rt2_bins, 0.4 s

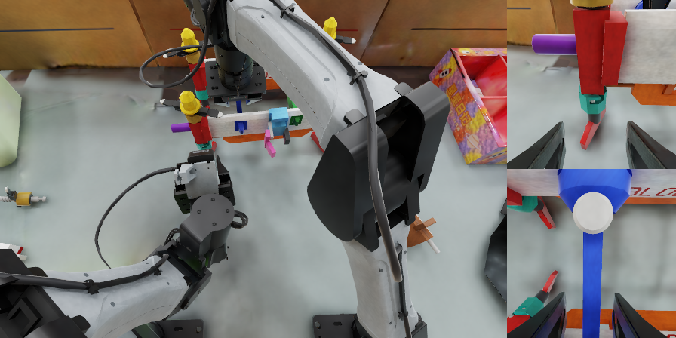R 436 30 146, 25 3 -97, 9 -100 -1, 39. L 312 99 98, 96 13 -23, 13 -99 1, 51. Camera 80 6 553, 43 -1 -90, -3 -100 0

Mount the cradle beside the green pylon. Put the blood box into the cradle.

0 125 126 137 128 128 128 150 132 148 125 128 132 143 170
